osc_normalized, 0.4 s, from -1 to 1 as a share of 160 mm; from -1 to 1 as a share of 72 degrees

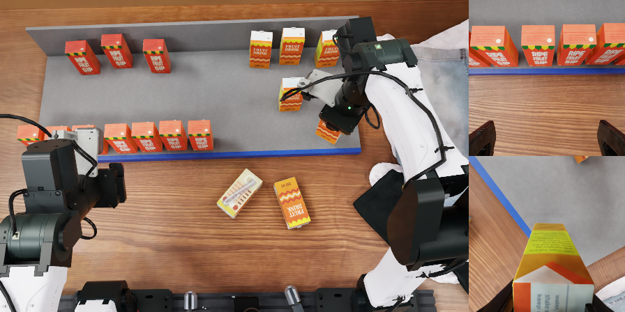R 359 -193 145, 5 6 -100, 83 -56 0, 29. L 239 251 212, 58 0 -81, 1 -100 1, 69. Camera 38 2 901, 31 1 -95, -1 -100 -2

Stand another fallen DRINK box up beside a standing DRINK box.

[0.393, 0.061, -0.080, 0.006, -0.002, 0.330, 0.52, 0.000, 0.000, 0.000, 0.000, 0.000, 0.000, -0.47]
